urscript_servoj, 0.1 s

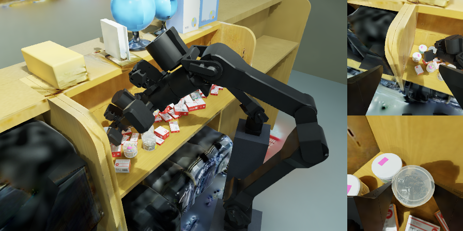R joints 32 134 97 -5 12 11, 541 61 53, 74 21 -64, 27 -96 0, 52. L joints 3 65 86 -61 2 3, 297 241 345, 77 1 -64, 0 -100 -1, 86. Camera 35 667 697, 28 -75 -60, -94 -35 0
servoj([0.5508, 2.3382, 1.7008, -0.0803, 0.2079, 0.1840]) # right
rq_move(101) # right
servoj([0.0553, 1.1269, 1.4968, -1.0648, 0.0348, 0.0468]) # left
rq_move(0) # left

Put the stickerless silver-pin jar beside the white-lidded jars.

servoj([0.5521, 2.3456, 1.6921, -0.0633, 0.2123, 0.1879]) # right
rq_move(117) # right
